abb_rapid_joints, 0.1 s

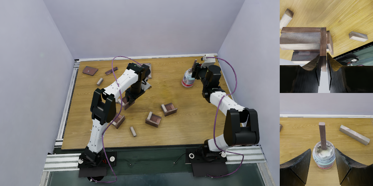R joints 0 83 48 26 -3 0, 461 -299 218, 98 4 -18, 4 -100 0, 46. L joints -37 124 114 -87 -3 14, 299 111 122, -8 11 -99, -76 -65 -1, 9. Camera -171 49 970, 53 0 -85, -4 -100 -2
T_ROB_R: MoveAbsJ [-0.1,83.2,48.0,25.9,-2.8,0.4], vmax, fine, tool0;
T_ROB_R: g_MoveTo 45.8;
T_ROB_L: MoveAbsJ [-37.2,124.1,113.6,-86.6,-3.1,13.5], vmax, fine, tool0;
T_ROB_L: g_MoveTo 9.0;

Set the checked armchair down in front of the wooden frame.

T_ROB_R: g_MoveTo 45.9;
T_ROB_L: MoveAbsJ [-33.2,118.9,109.9,-87.5,-0.9,1.7], vmax, fine, tool0;
T_ROB_L: g_MoveTo 3.9;
